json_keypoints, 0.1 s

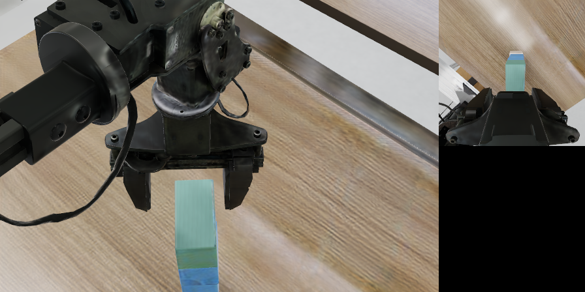R 233 26 190, -2 0 -100, 73 -69 -2, 51. Camera 42 -189 596, 45 43 -78, 69 -72 0
{"arm": {"points": [235.8, 25.3, 310.0, 207.4, 50.1, 190.7, 259.0, 1.1, 189.4]}}

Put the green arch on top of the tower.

{"arm": {"points": [226.2, 24.8, 332.2, 200.3, 49.8, 212.3, 252.4, 0.4, 212.2]}}
